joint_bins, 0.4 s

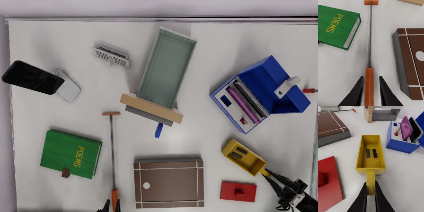R joints -21 86 19 -1 -52 -68, 256 -353 38, 50 66 -56, 82 -56 8, 16. L joints -81 88 38 -34 -41 -81, 146 181 48, 65 2 -76, 3 -100 0, 33. Camera 537 8 599, -8 2 -100, 0 -100 -2

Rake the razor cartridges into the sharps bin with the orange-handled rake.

128 128 129 126 128 127 0 128 128 128 128 128 128 92
